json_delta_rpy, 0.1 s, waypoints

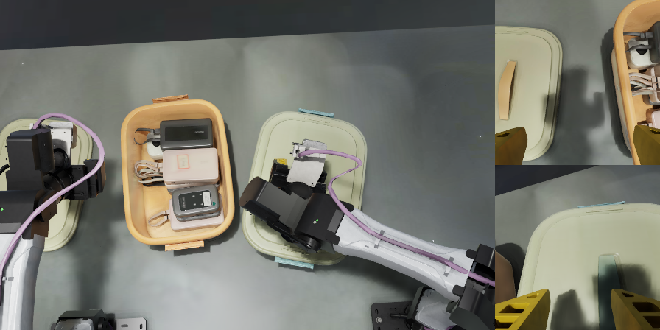R 287 -86 205, 78 -12 -62, -24 -97 -11, 44. L 295 333 242, 53 -1 -85, -3 -100 -1, 73. Camera -13 27 1118, 32 -2 -95, -6 -100 0

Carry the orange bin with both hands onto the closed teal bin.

{"right": {"position": {"x": 16.7, "y": 34.1, "z": -1.1}, "rotation": {"roll": -3.0, "pitch": 2.5, "yaw": 5.5}, "grip": 0.48}, "left": {"position": {"x": 20.8, "y": -19.9, "z": -18.0}, "rotation": {"roll": -1.0, "pitch": -8.0, "yaw": 3.8}, "grip": 0.65}}
